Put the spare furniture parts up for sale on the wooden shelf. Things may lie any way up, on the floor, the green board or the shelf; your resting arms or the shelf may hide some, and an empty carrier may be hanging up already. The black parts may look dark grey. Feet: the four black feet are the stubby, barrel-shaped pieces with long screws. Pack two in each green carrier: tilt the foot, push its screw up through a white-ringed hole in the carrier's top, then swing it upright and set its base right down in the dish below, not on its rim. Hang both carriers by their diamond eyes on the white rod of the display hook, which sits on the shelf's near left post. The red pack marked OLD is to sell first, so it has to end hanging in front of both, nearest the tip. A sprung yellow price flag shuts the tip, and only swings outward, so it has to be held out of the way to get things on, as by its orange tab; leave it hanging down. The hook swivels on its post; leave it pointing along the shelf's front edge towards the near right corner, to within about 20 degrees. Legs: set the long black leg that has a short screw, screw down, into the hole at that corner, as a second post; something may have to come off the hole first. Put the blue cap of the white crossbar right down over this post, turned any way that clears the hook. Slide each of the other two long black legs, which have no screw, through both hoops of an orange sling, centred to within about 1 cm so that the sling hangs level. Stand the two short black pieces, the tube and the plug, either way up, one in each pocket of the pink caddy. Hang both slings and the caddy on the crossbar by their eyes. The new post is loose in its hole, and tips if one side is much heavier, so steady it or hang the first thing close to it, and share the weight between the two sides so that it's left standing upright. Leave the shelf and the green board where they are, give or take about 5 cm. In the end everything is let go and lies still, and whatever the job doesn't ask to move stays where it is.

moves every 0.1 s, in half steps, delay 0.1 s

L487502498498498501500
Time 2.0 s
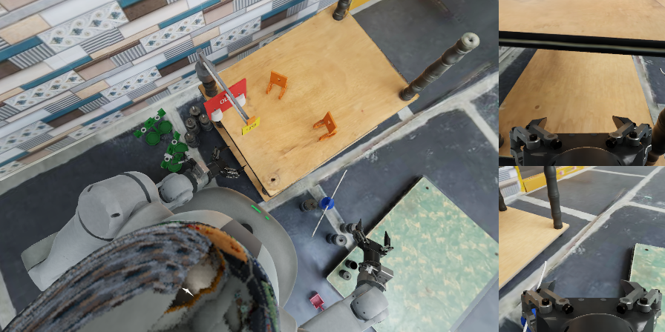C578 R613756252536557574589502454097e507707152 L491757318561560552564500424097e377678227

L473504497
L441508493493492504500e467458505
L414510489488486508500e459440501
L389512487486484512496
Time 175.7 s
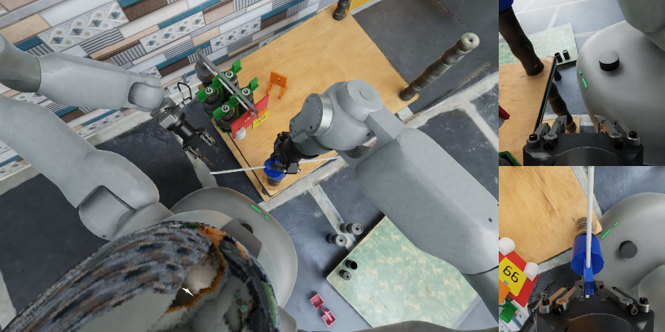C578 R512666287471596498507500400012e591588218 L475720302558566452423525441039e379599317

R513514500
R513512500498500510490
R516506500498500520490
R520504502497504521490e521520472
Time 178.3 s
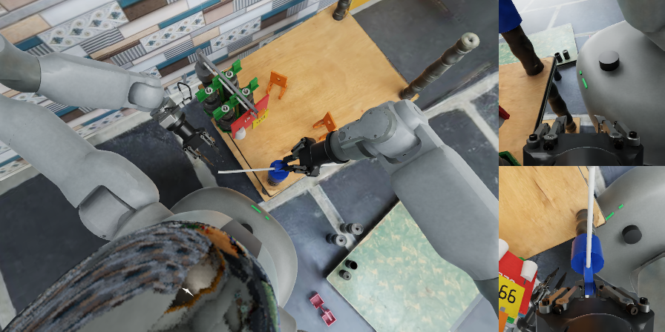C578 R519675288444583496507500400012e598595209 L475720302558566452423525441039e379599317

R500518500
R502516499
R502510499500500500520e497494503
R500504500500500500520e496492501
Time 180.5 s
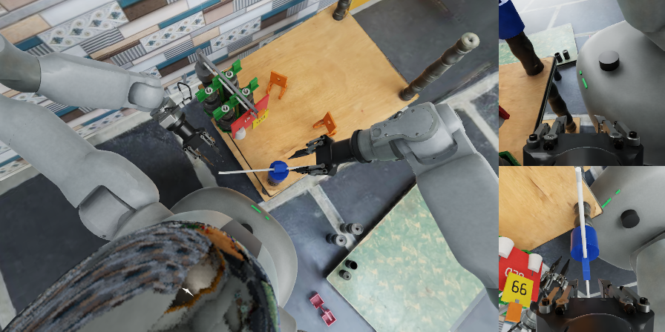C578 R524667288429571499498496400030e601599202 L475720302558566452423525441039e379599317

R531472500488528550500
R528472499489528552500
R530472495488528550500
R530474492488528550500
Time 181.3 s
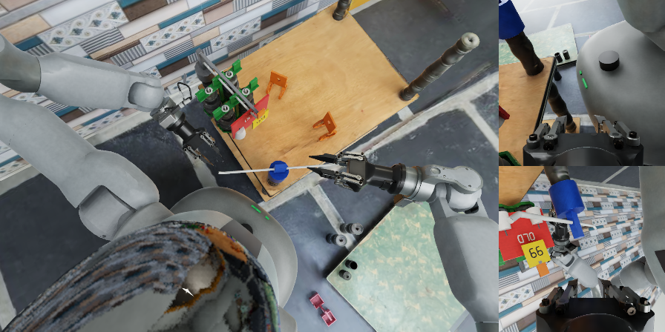C578 R535654287404506527473466410030e606622180 L475720302558566452423525441039e379599317

R541492486486526551500
R544496486486524551500e489556444
R549502487485524553500e487554445
R553498488485524553500
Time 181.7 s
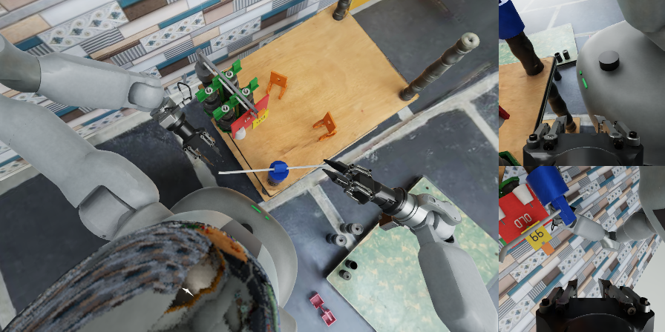C578 R544652285415474545474446420030e605632169 L475720302558566452423525441039e379599317

R556502489485524550505
R558508487485522550505
R559514486485520553506
R561518488483520554500e482532460
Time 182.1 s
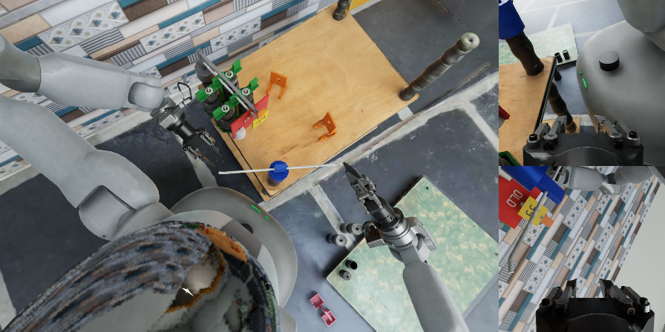C578 R557652283438452562486429431035e602638161 L475720302558566452423525441039e379599317

R559524489482520553500e480530459
R565518489483522551500
R563520488486520551505
R559528486485520553505
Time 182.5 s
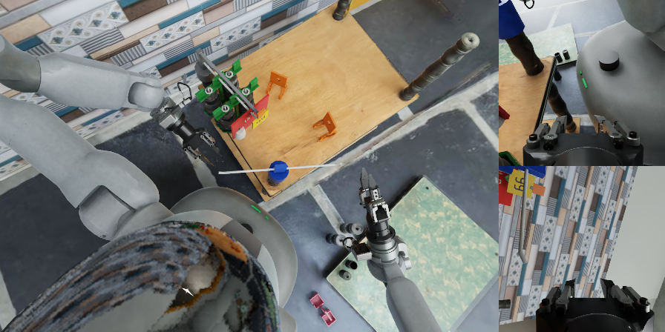C578 R569656281467443575503420440037e599642155 L475720302558566452423525441039e379599317

R529520491489510530500
R503504495498502507500e492506488
Re495508494
hold
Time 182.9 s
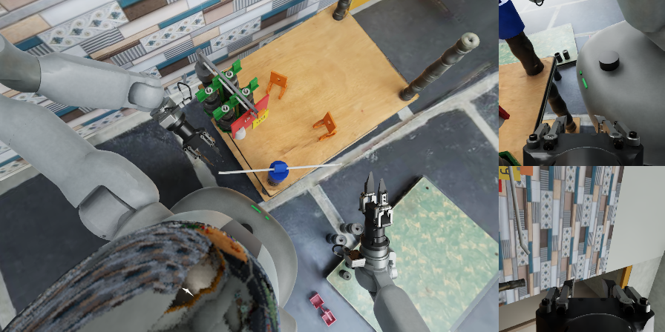C578 R576660280487443581517418445041e597644151 L475720302558566452423525441039e379599317

hold
hold
hold
R526516493493508522500
R552532487487516546500
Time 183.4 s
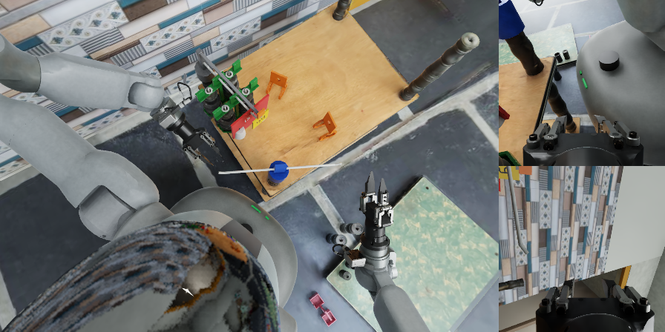C578 R577660280487442581517418445041e597644151 L475720302558566452423525441039e379599317

R553542478486520554505
R549546477486520554505
R546550474486520554506e482502470
R543552471486520554500e481500469
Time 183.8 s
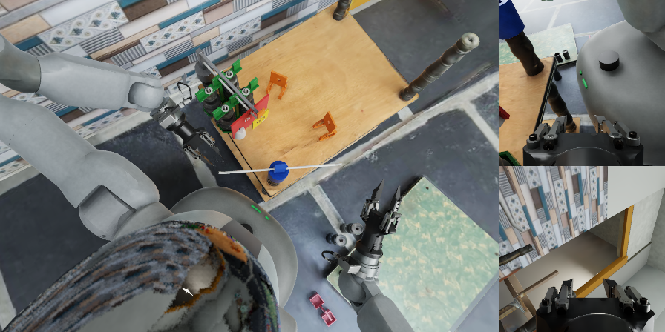C578 R589668276518452586538423448045e595644147 L475720302558566452423525441039e379599317

R542550466489522552500
R540552463490522550500
R532562457490524553500
R525570452490524553500
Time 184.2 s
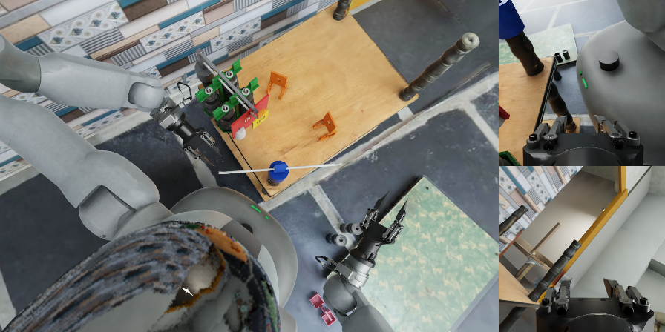C578 R600683268551476583559440447048e592643142 L475720302558566452423525441039e379599317

R517578449490524553506
R516582442489526552506
R506586437490526550507e487500482
R502590432490528550500e487500482
